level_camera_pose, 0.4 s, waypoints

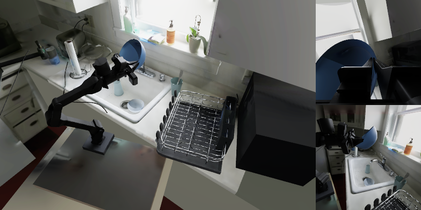R -103 560 851, 80 -13 58, 59 28 -76, 1. Camera 1000, 0 71 70, 100 0 0
R474640463580487558559528424001

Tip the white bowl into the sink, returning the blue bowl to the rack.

R477641463581489558558528424000
